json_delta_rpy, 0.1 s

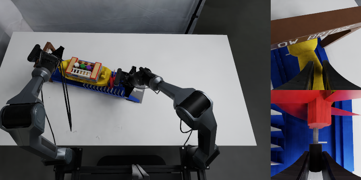R 365 35 46, 26 37 -89, 95 -25 18, 16. L 457 395 125, 53 33 -78, 78 -54 30, 12. Camera -6 2 851, 38 -2 -92, -1 -100 2

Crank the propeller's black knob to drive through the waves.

{"right": {"position": {"x": -0.7, "y": 1.3, "z": 0.3}, "grip": 0.00}, "left": {"position": {"x": 0.1, "y": 0.5, "z": 0.1}}}
